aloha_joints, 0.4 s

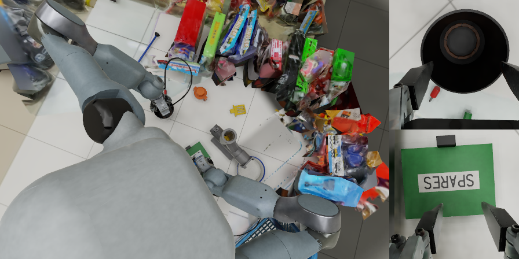R joints 8 77 -115 112 75 -23 31, 142 23 102, 1 32 -95, 100 5 3, 45. L joints 113 -11 -16 -116 12 28 31, 111 378 116, -1 -1 -100, -100 0 1, 74. Camera 109 29 1191, 8 14 -99, 86 -51 0
[1.970, -0.194, -0.284, -2.021, 0.203, 0.495, 0.547, 0.73, 0.132, 1.351, -2.014, 1.948, 1.302, -0.410, 0.549, 0.45]

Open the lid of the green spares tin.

[1.991, -0.212, -0.316, -2.021, 0.224, 0.494, 0.563, 0.73, 0.061, 1.426, -1.937, 1.874, 1.337, -0.454, 0.545, 0.45]
